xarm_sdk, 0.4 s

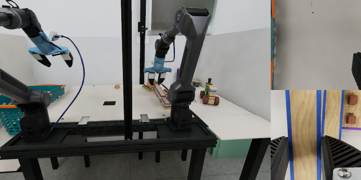R 308 -253 102, 36 2 -93, 5 -100 0, 31. L 218 273 236, 67 -7 -74, -9 -100 0, 95. Camera -494 -54 318, 95 -8 -31, -9 -100 0
right.set_servo_cartesian([308.5, -253.1, 102.1, -179.9, -21.3, 3.0])
right.set_gripper_position(276)
left.set_servo_cartesian([218.0, 272.5, 235.5, 179.6, -42.2, -5.2])
left.set_gripper_position(844)

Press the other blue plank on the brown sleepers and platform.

right.set_servo_cartesian([306.1, -315.6, 88.1, -180.7, -17.3, -0.4])
right.set_gripper_position(4)
left.set_servo_cartesian([218.0, 272.3, 235.5, 179.5, -42.2, -5.2])
left.set_gripper_position(849)
